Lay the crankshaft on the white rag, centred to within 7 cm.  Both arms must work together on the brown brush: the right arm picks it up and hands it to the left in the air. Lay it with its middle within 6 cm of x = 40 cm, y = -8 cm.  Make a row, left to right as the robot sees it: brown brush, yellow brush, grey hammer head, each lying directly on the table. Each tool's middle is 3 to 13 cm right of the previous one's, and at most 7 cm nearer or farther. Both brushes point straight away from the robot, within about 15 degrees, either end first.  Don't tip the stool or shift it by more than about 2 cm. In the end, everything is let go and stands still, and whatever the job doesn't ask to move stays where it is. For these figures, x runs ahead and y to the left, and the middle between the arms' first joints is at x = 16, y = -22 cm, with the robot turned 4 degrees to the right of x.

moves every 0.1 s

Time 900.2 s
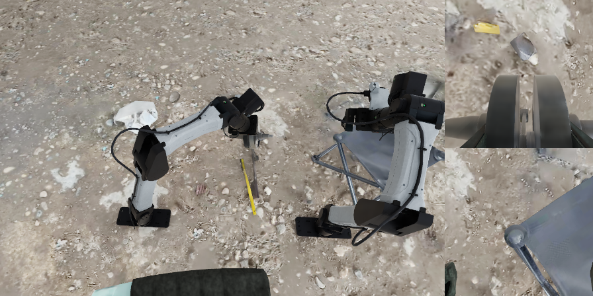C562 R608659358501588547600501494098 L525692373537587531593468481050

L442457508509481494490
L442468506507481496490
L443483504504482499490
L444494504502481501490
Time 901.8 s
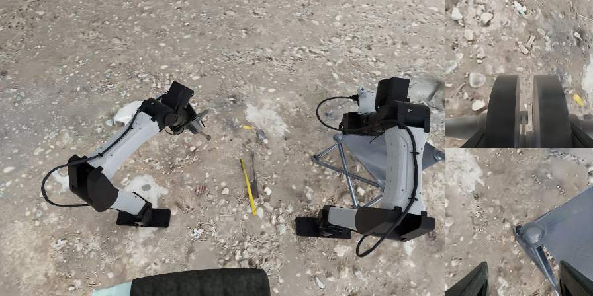C562 R601665357499588547600502498048 L464682380512582556581460542050

R473515490503503499493 L440505502501481506490
R473516490502503499500 L441506502500480506490
R474517491502504500500 L442508503500480507490
R475517491503505500500 L443510504499480507490
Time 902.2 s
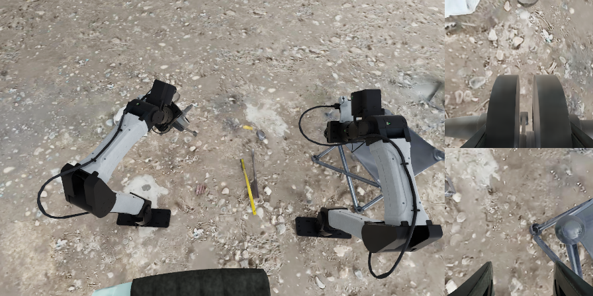C562 R590671355499588548600501500045 L449682383502582558573459555049

R476516491503505500500 L443511504499480507490
R476516491503505499500 L444512507499483506490
R476516492503505499500 L445513510500485506490
R477516492503505499500 L447514512500488506490
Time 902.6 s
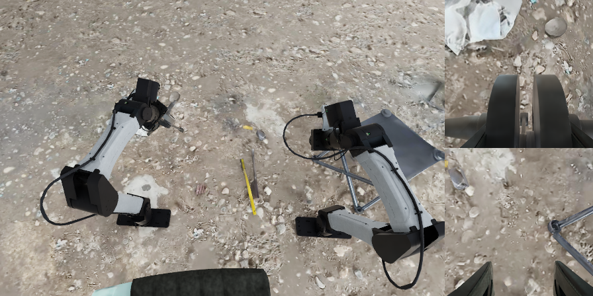C562 R579677352499587549600501502045 L434684387492581558562458566049

R478516493504506500500 L452518514498493507490
R477516493504506500500 L456523515496497506490
R477516493504506500500 L459529518494500506490
R477515494504506500500 L462536521493501505490
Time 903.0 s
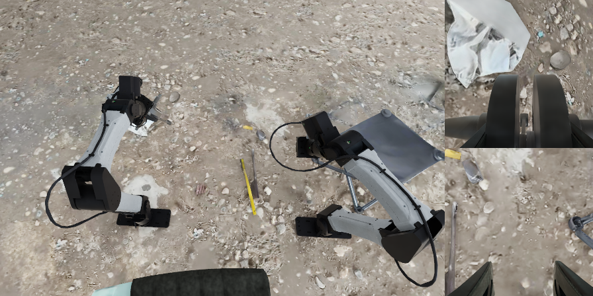C562 R568684349498586551600501502045 L420685393487578561558456568049

R477516495504506499500 L465541522491502505490
R477518496503505499500 L467541522492502504490
R477520496503505499500 L467537523492503503490
R477520495503505499500 L467532524494503502490
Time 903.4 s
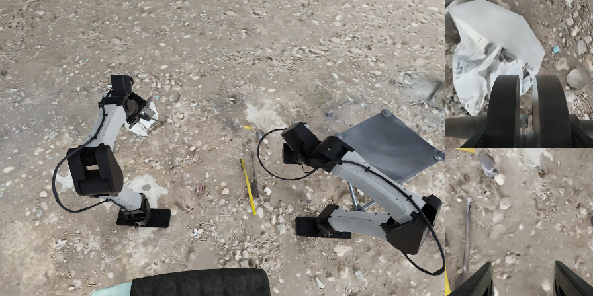C562 R558690347498585552600500502045 L409695401486580558558459570049

R476520495504504499500 L467526526496503502490
R477521496504504499500 L467521531497503503490
R478523496504504499500 L466523532495503503490
R479524496503504499500 L468524530494504502490
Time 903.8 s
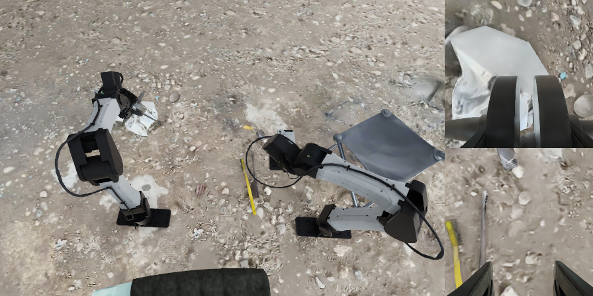C562 R549697346498584554600500503045 L398698410485580559557459571049

R479527496503504499500 L472522526495505502490
R478529496503504499500 L474518522495505502490
R483526496502504498500 L478513517496504503490
R484528496502504498500 L485510511496504503490
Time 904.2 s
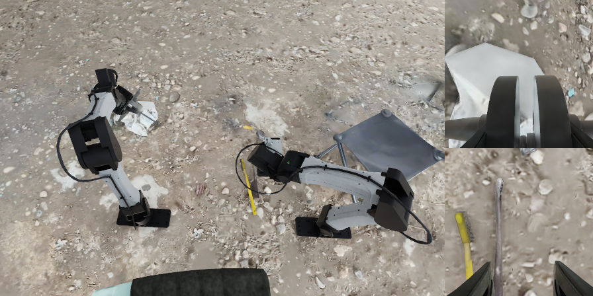C562 R540706344499584554600500502045 L391703417486581557558460572049

R483530497503503499500 L492507506497504502490
R485529497502503499500 L495505505498504502490
R495518498502503498500 L497507505498503502490
R500507500502502499500 L496510504498503502490
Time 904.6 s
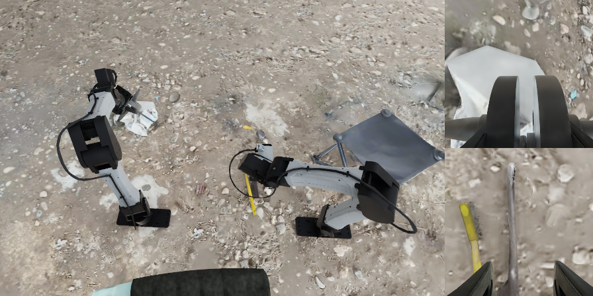C562 R535715343500584554600500500045 L391704417486581557558461571049

R502501501503502499500 L496515504498503502490
R502500501503501499500 L497519504498503501490
R502500501 L497526501497502501490
R502501501 L498531498496501500490
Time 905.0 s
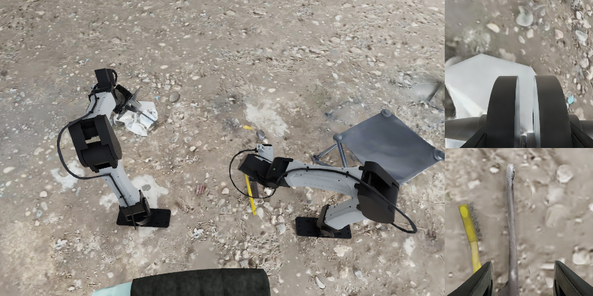C562 R535715343500584555600500500045 L390704419485579559560460569049

L499531495494501499490
L500534493493501498490
L501536492493501498490
L501539491492501498490
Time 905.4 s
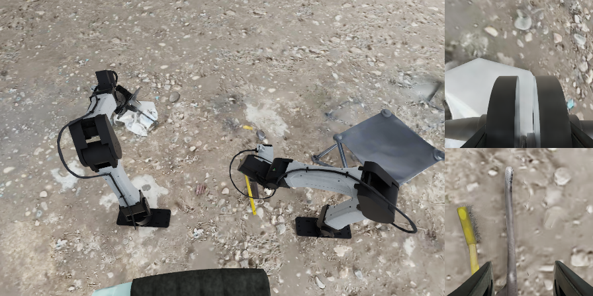C562 R536715343501582557600499499045 L389705421484577561561459568049

L501538490491501498490
L502539490491501498490
L502538490492501498490
L502537491492502499490
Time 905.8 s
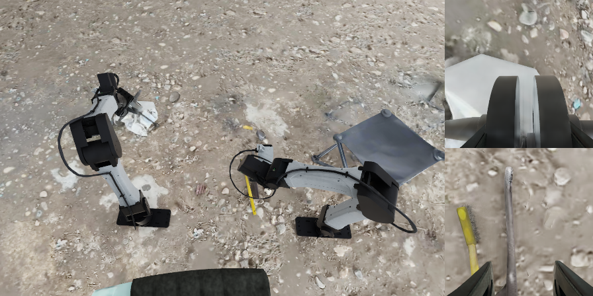C562 R536715343501582557600499499045 L389709420484578560560459569049

L502534491493502499490
L502530491493502499490
L502527491493502499490
L502526491493502499490
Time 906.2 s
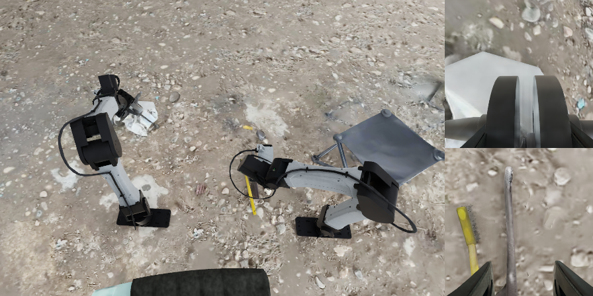C562 R536715343501582557600499499045 L389711420484578560560459569049

L501525492493502499490
L501525492493502499490
L501523492494501499490
L501518493495501499490
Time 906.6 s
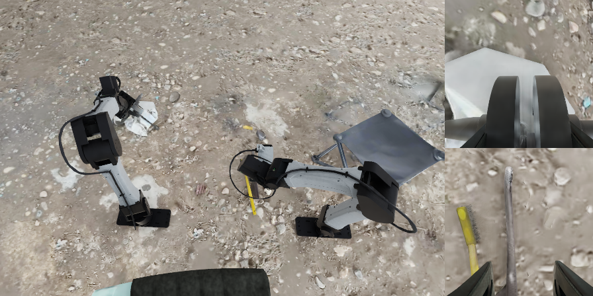C562 R536715343501582557600499499045 L390713420485580559560460569049

L501514493495501499490
L501514493495501500490
L501513494496501500490
L501513494496500500490
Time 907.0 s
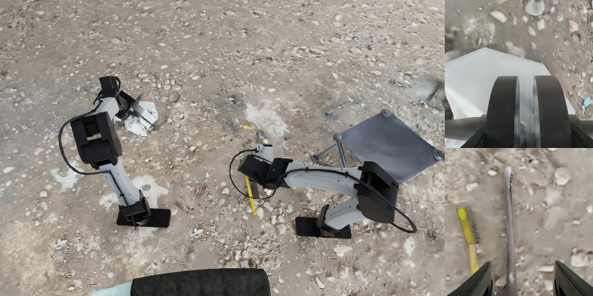C562 R536715343501582557600499499045 L390714420486580559561460569049

L501512494496500500490
L500511494496500500490
L500511495496500500490
L500510495497500500490
L500509495497500500490
L500509495497500499490
L500508496497500499490
L500508496
L500507496
L501507496
L500507496
L500507496
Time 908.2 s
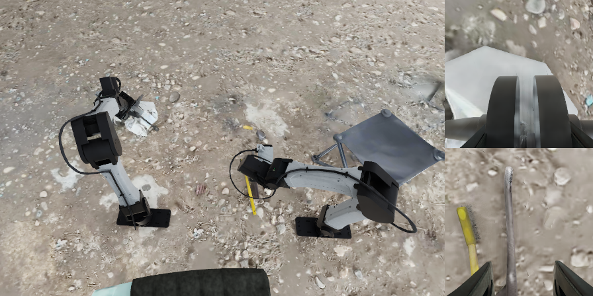C562 R536715343501582557600499499045 L390714420486580559561461568049

R496514503500499500488 L501508496
R493528506500497500488 L501510496
R495536506499496498495 L501511496
R500536504498496496500 L501513496
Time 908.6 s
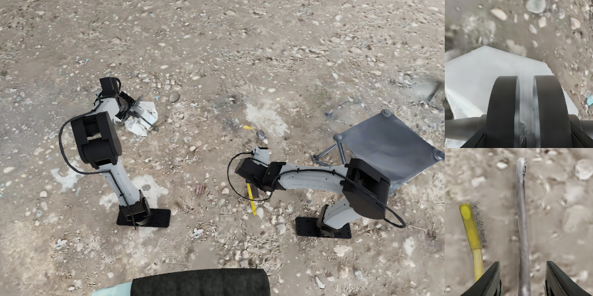C562 R532723345498582558600502501033 L390715420486580559561461568049

R501533504498497497500 L501514496
R504525504498499497500 L501513496
R506518504499500497500 L501513496
R504508504 L501513497
